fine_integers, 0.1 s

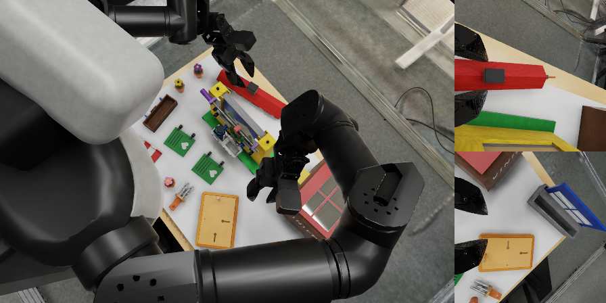R 253 -208 204, -38 -14 -92, -71 68 19, 37. L 487 124 93, 17 -55 -82, -95 -30 0, 41. Camera 117 -236 1142, 15 19 -97, 78 -62 0
25350,-20835,20418,11124,-24910,-336,3653,48650,12360,9314,21753,-15883,6885,4121

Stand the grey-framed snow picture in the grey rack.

27050,-18190,21190,12715,-24852,-394,3680,48654,12356,9316,21757,-15875,6880,4162
